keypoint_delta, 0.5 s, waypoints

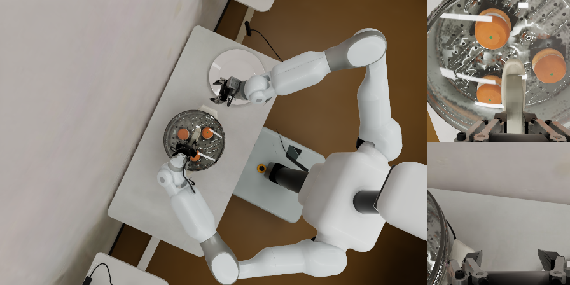R 3 1190 282, -55 82 15, 26 0 97, 72. L -84 1164 57, 21 87 45, -90 -1 43, 20. Camera 1466, 1 100 4, 100 -1 0

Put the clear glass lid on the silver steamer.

R500500500499500495501500504 L501514498519500491483499508
